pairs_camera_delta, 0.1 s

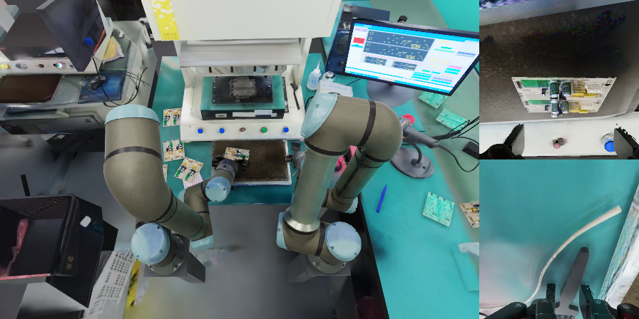R 261 -15 1233, 2 -15 99, -100 0 2, 26. L -26 -14 1153, 15 -38 91, -98 -14 10, 88. Camera 1090, -2 -49 -87

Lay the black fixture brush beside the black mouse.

R: position x=+1 y=-5 z=-10 rotation rx=+0.2 ry=+0.4 rz=-0.2 grip=-26 | L: position x=+0 y=+0 z=+0 rotation rx=+0.0 ry=+0.0 rz=+0.0
